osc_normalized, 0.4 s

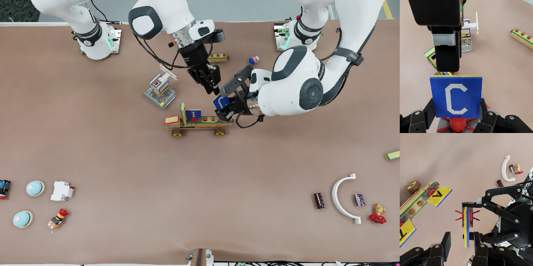R 448 63 338, 48 43 -77, 47 62 63, 36. L 480 103 286, -33 -48 -82, -75 66 -9, 61. Camera 861 37 1038, -35 -2 -94, -1 100 -2

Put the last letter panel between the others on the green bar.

[0.036, 0.038, -0.059, 0.000, 0.000, 0.000, 0.19, 0.002, -0.001, 0.000, 0.000, 0.000, 0.000, 0.54]
